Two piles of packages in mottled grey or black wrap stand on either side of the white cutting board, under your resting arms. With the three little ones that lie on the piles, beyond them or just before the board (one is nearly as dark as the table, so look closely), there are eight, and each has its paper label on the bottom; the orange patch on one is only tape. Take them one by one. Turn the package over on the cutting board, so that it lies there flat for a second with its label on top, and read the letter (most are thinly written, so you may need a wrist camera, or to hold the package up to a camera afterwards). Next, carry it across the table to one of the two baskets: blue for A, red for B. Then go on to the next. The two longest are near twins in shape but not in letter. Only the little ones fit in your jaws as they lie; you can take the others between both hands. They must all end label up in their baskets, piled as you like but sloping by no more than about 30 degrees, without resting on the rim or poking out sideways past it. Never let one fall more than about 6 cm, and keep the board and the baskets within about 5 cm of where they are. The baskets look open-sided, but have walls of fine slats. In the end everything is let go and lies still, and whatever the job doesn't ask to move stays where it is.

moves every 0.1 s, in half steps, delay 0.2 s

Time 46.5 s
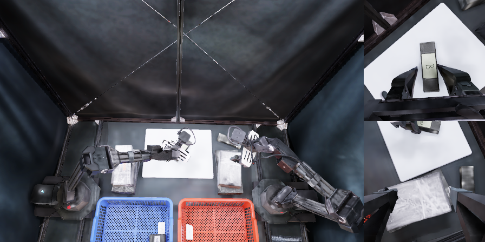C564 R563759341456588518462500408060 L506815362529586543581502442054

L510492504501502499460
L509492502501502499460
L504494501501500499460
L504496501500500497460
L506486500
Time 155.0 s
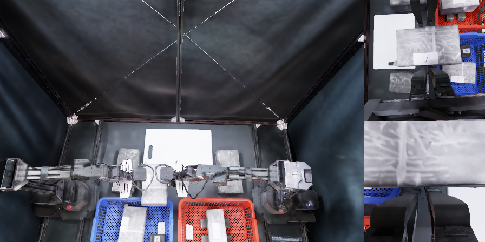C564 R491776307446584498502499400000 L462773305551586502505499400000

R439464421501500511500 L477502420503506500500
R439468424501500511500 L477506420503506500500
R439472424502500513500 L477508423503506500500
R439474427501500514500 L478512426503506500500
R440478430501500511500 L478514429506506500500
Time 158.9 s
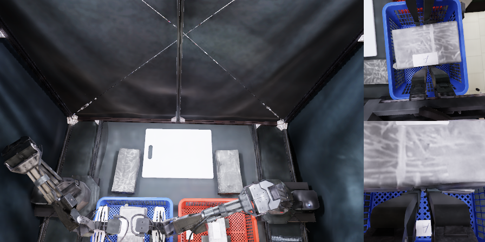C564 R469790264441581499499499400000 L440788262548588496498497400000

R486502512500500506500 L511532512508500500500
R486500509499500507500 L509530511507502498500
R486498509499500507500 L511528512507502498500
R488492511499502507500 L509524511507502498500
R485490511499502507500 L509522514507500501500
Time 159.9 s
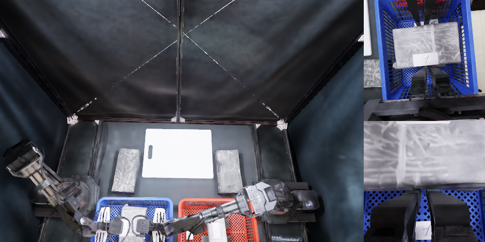C564 R469797264442582499499499400000 L440795263548588497499497400000

R485478511499502507500 L508512512508502500500
R485478511499502507500 L508510512508502500500
R486478512499502507500 L509510511508502500500
R486480512499502507500 L508510512508502500500
R485478511499502507500 L509510511507502501500
R485480514499502507500 L509510511507502501500
R486480512499502507500 L509510511507502501500
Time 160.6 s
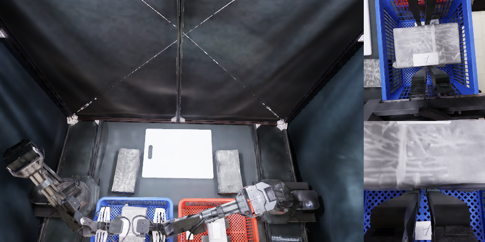C564 R469797264442582499499499400000 L441795263548587497499497400000

R485478511500502508500 L509510511506500500500
R486478512499502507500 L509512511507500501500
R490482508500500506500 L505510510507500501500
R495484503500500503500 L500508508507500501500
R507474498501500501500 L490496508507500504500
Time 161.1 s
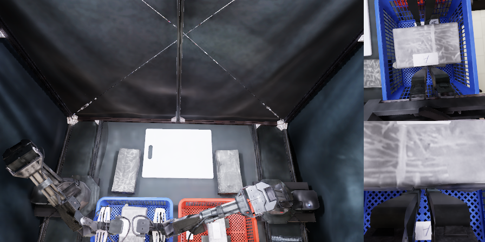C564 R469797264442581499499498400000 L441795263548588497498497400000

R517464496503500497500 L479484505509500505500
R520438502 L474462511509500508500
R519410509 L470448516510502509500
R507406525499500507500 L474452538512500514500
R497416548499504507500 L477462552515500519500
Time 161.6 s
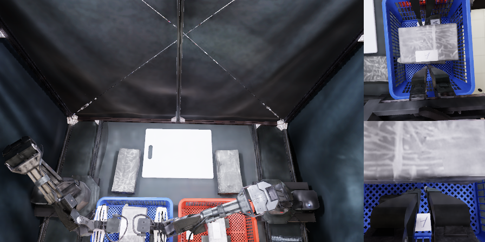C564 R472795265446584501498500400000 L438790265546589499500499400000

R490436571500506508500 L481478569515496525500
R485444583499508510500 L483488579514494526500
R483450584499508513500 L483496582509494526500
R485458583501508511500 L483500582507494525500
R486462581501506511500 L483502582503494524500
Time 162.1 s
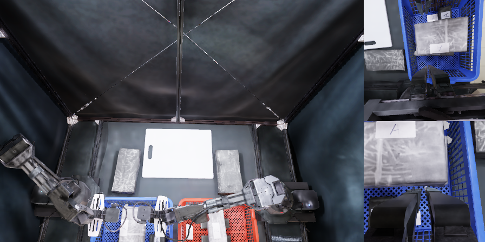C564 R471786277445583503495500400000 L433781277534594506499506400000

R486468581500506508500 L483504579498494523500
R485468583501506511500 L484506580495494520500
R485468583501506511500 L483510579492494517500
R485476583502506510500 L483512579491496513500
R486482581502506510500 L482516577489494512500
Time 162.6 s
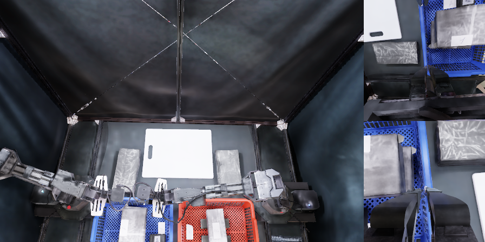C564 R469784295442581506490500401000 L429780294521598504500505400000

R485486583502508510500 L480522576486494509500
R483492579500506508500 L479526575485494508500
R482496580500506508500 L477530576486492504500
R479498580502506510500 L478532572485494502500
R479498580502508510500 L480534570486494498500
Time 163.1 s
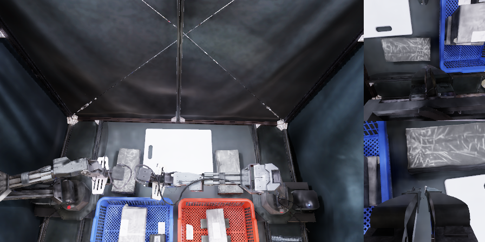C564 R467785313440580509485500401000 L427780312521598498501497400000

R479500580502506510500 L481536572487492494500
R479502580502506510500 L483540570488492492500
R479504580502506510500 L483540570491492489500
R477504579502508510500 L482544568494492486500
R479506578502506510500 L484544566495490485500
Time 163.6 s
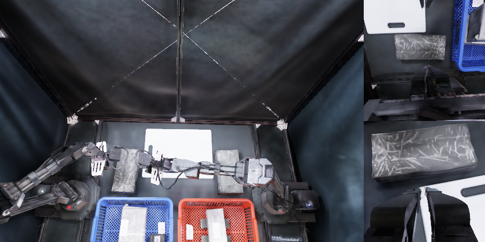C564 R464790330438578512480500402000 L424784330529596494504493400000

R480508573502506510500 L484546563498490485500
R481506569503506508500 L487544553498490487500
R483500552503504508500 L491540537498492490500
R485494538503502508500 L493538529498492493500
R484488526503502508500 L494536522498494493500
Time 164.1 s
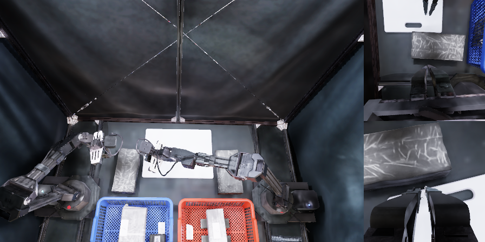C564 R462797345437576516475499403000 L421789345541591500508496400000

R484486524502502507500 L495534517497496495500
R487486521503500505500 L494532513496496496500
R488484519503500505500 L496530507496496496500
R489480515503500505500 L494528500494496497500
R489478512503500505500 L496526502494496497500
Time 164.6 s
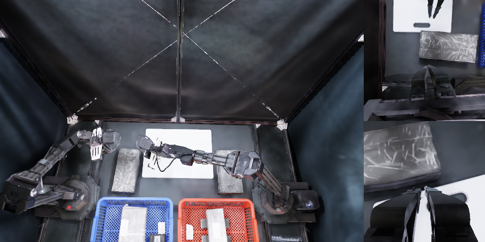C564 R461800350437576516474499403000 L420793352545589505511500401000

R489478512503500505500 L497528500494498497500
R489478512503500505500 L496530502494498497500
R491476510503500505500 L496528499493498499500
R492478509503500505500 L497524495492498500500
R490474505503500505500 L497522489492498500500
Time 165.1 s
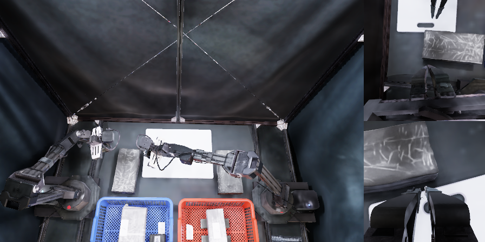C564 R461800351437576517474499404000 L420794355547588508513502401000

R490476505503500505500 L498520487492498500500
R492474506503500505500 L498520487492500500500
R495480506 L498518487492500500500
R496482504 L498514490494500500500
R496482504 L500508494
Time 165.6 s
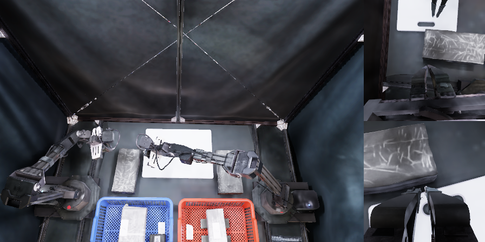C564 R460800352436575517473499404000 L419796355547588508514501401000

R497486500 L500506497
R497490500
R497490500
R499492501
R499492499
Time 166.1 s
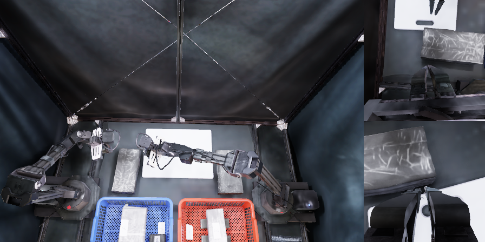C564 R460799352436575517473499404000 L419797354547588506514499401000

R499494499
hold
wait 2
R500508500 L501508499
R501516501499498499500 L503518497500496500500
R503544500 L505538497
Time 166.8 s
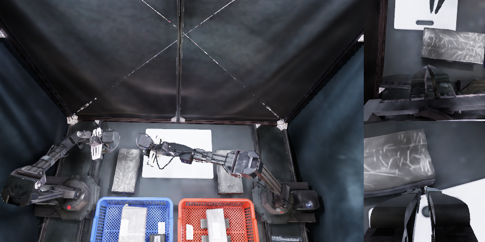C564 R460798352435574517473499404000 L419798354547588506514499401000

R503568503498496493500 L507554495
R499590501497498492500 L515560495
R492600500497500492500 L522560493
R479572500497500497500 L531542493
R471554496500500500500 L538526491499500499500
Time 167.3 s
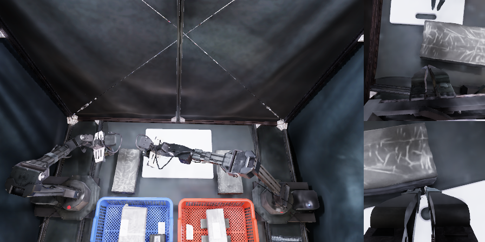C564 R458804353435574516476500403000 L420807354547588507516500401000

R471532487500498503500 L535510491498502496500
R474518482500498503500 L529502491
R477506474 L524494492
R479500470499496504500 L526490489498506496500
R480486466 L526480486498508496500
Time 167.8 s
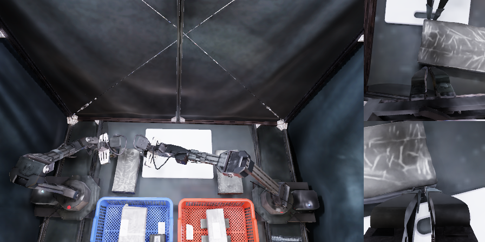C564 R455808355434573518475501403000 L424812354547588508518500402000

R480472469499496504500 L526468486498506496500
R481440464499496507500 L528438487498506496500
R481408461499494510500 L529412489501508496500
R484376458498494517500 L529384489501508496500
R486362455498494520500 L532364488501506496500
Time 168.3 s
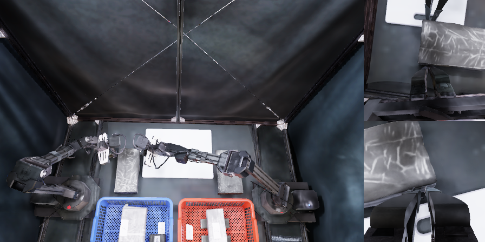C564 R455804355434573517475501403000 L424807352547588506520497402000

R493362454498494520500 L537352485500508494500
R499376450497492516500 L540348485501508493500
R506394449495492512500 L542352486501506493500
R507406447493492507500 L543354488504506493500
R505438453493494505500 L540384488504506493500
